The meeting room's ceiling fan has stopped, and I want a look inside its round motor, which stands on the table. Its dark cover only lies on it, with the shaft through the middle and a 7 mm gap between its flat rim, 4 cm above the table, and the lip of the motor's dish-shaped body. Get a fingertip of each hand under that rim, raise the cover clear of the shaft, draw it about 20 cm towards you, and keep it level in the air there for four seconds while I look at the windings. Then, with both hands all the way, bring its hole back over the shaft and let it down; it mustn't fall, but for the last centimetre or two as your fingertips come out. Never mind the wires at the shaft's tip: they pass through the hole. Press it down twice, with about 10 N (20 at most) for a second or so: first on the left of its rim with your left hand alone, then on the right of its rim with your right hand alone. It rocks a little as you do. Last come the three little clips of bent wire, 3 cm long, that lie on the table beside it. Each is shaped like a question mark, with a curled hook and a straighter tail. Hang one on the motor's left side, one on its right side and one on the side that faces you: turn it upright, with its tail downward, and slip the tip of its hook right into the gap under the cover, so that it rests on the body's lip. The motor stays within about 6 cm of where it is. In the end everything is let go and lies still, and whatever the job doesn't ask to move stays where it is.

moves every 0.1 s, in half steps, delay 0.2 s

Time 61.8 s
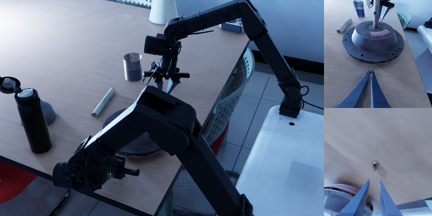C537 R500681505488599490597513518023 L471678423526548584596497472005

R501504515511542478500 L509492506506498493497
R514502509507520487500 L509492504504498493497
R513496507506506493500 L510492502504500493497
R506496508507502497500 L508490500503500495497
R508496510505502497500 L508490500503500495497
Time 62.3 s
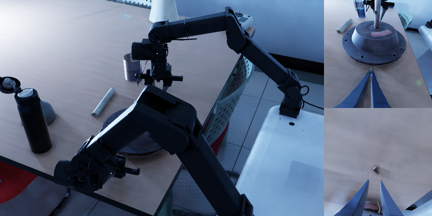C537 R497683506501600497599498486024 L471679424525548584596497473005

R508498508 L508490500505500495497
R505496505 L508490502505500495497
R503498503 L504494501
hold
hold
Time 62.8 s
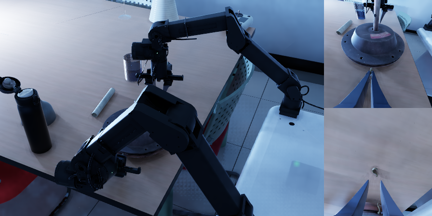C537 R498683507503600499599497485024 L472678424526546585596496473005

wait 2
L501502504
L502506509
L503510513
L504512517
L503510515
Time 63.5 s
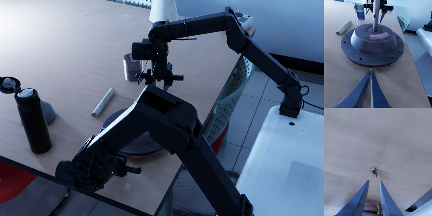C537 R498683507503600499599497485024 L472678425526545585596496473005

L499510512
L500508508
L501506506
L503506505
L501506504
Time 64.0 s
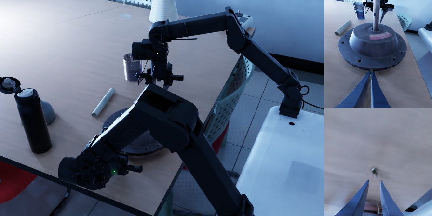C537 R498683507503600499599497485024 L472679427526546585596496473005

L501504502
L501504502
L501504502
L501504502
hold
hold
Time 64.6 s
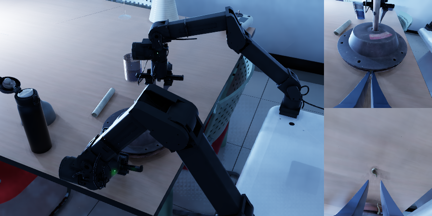C537 R498683507503600499599497485024 L473680428526546585596496473005

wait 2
R502514500500500500496 L500500500500500500523
R504528499 L500500500500500500523
R502534499 L498500500498500500516
R498532500
R496520501 L495502486
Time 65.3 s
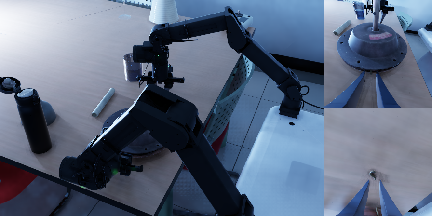C537 R499686507504600499599496485021 L473680428526545585596496473025

R496512501 L492502473
R496510501502500500480 L488496456
R496510501502498500480 L484490445
R502510500500500498493 L497476458492504500500
R502510499 L516464477482506496500
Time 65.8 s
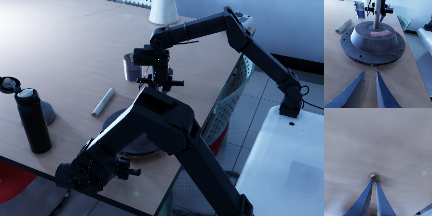C537 R498688507502600500599498485006 L471679423526545585596495473026

R502510499 L547448527464506494500
R502510499 L570432570452504495500
R504486499 L579434592451494497500
R505464497 L574444589453480499500
R518458492494472517498 L564456585462468503500
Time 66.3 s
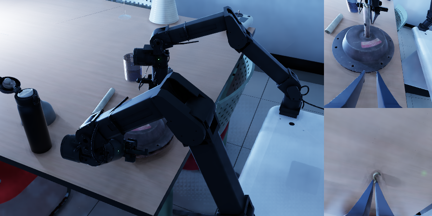C537 R498688507502600500599498485004 L480667429532561573594486470026

R528464486489442538498 L562460586470460505500
R523468481491422555498 L561470590484454507500
R512472484495416565498 L558476594494450507500
R515476481504414569498 L553484597509446504500
R515474479512414573498 L553488599520442501500
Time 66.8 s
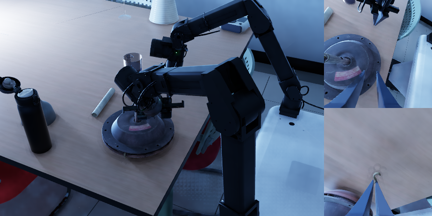C537 R507682505483598492597519518004 L500658451517578561598484494026

R513470478523414575498 L552494601532440493500
R513468478531416577498 L551494605542442487500
R515466479541418579498 L544494603548448480496
R517464481547420581498 L541498598549452475500
R517462479555424583498 L530502583533468483500
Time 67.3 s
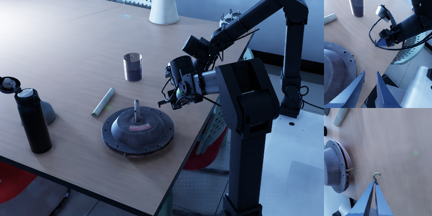C537 R517680500444580479546551572004 L519660474495566575593476527025

R520462478560428586498 L522504571518482494500
R522460478568432588498 L505498548510488502500
R523458479574436589498 L497492530507490504500
R509464486549458561498 L490488516507492506500
R496470491523480532498 L487484511507494506500
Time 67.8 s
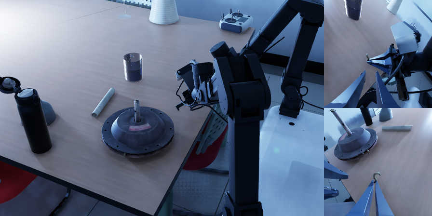C537 R525677497419549468474518595003 L528666489490556582585462536023

R495484495507492512498 L486484507505494505500
R497492495503494505498 L488486507505494503500
R497492495501496504498 L488486506505494503500
R497494495 L486486505505494505500
R497492495 L490488506503496503500
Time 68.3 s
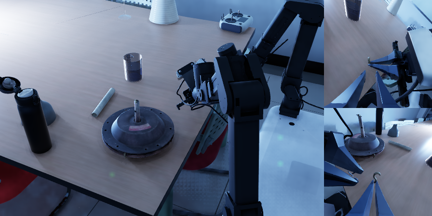C537 R526673496415539465461497592003 L528665490489555583585462536023

R499496498 L493492503
L496496501
hold
hold
hold
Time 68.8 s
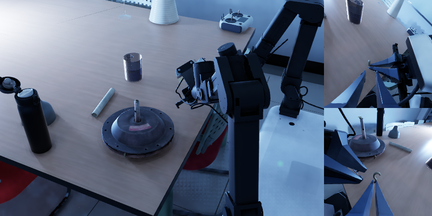C537 R526673496415538464460497592003 L527664491487554583585462537023

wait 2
L493500504489506493500
L486498509481512485500
L486506507474516481500
L492518500470516481500
L502524500478512489500
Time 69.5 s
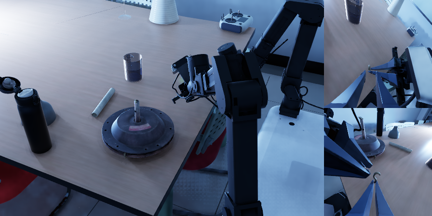C537 R526672496415538464460497592003 L524662493492558581584460537023

L507524504487508493500
L509520506495506497500
L507514506
L505508503498504500478
L505504503498504500478
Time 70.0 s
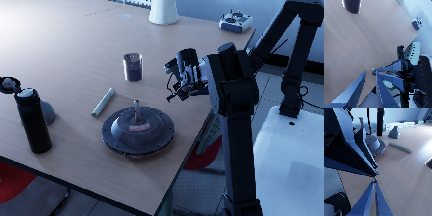C537 R526672496415538464460497592003 L522665494500567574582458538023

L502506500498502501491
L500508498
L499508498
L499508498
L499508498
L499506498
L499506496
L501506496
L499506498
L499504498
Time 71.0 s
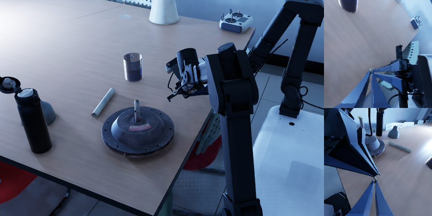C537 R526673496414538465460497592003 L523665495502567574583458536005

L499504498
L499504498
L499504498
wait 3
R500498500500498500517
R500498500500498500517
R500498500500500500512
R499502504 L506486508507502497497
R499504504 L506484508507502497497
R499504504 L507486506507502497497
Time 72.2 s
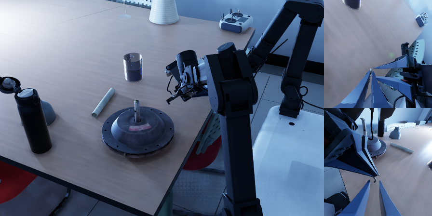C537 R526672495415537463459497591019 L522668494500570572583460539005

R501504502 L505488503
R509500504 L503490503
R517496508 L501492502
R521494509 L502494500
R523494505 L500494498
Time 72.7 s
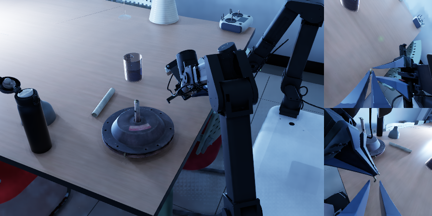C537 R526672496414538465460496592019 L523666495501568573583459537005

R520496503 L498490473497494503497
R514498501499500498500 L496490448495488505497
R520492511499512496512 L487506409490470518497
R529484523499524494512 L479526380483454529497
R541476543498542489525 L474536366485444536497
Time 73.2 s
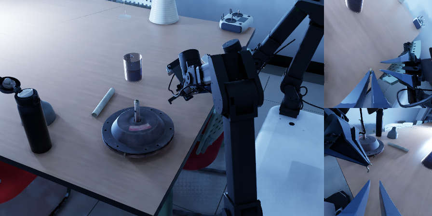C537 R530670498414538466462496592022 L523664487496569573582461542005

R553474554495556486520 L468532365491442539497
R558476559493562486528 L466528365496442544497
R558482559491562488519 L466524365500444545497
R552486551492556492523 L468522375504448546497
R545484545493550494514 L467518386508452545497
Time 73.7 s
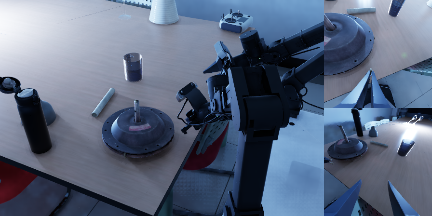C537 R541661508409541500498496600062 L520671455450566556567489573005

R535484535495538497514 L466514435507468530497
R526486529496530499508 L461508481505484514497
R514496518496518499500 L468508505503494505497
R506498510498508500500 L476512505
R501496502 L485512501495500503497
